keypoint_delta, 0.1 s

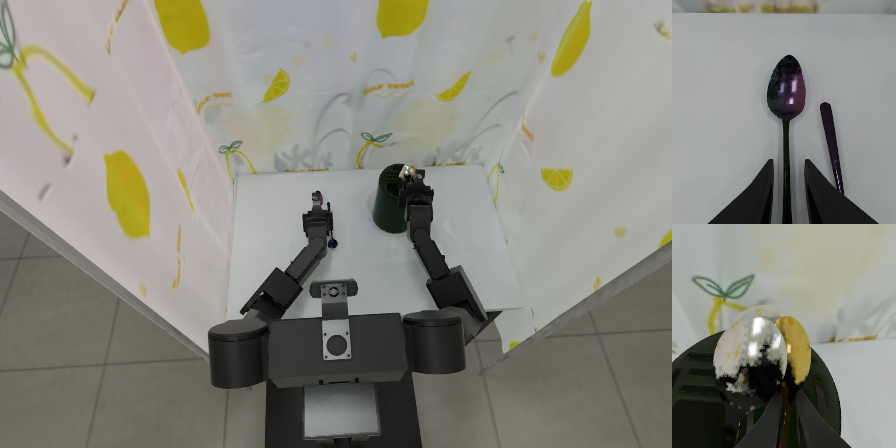R 229 1073 767, 4 37 93, 100 1 -4, 10. L -83 1248 762, -4 65 76, 100 -1 6, 21. Camera 1287, -1 87 50, 100 2 0

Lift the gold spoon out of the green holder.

R501497494510492503490492504 L500499496508497503499498503
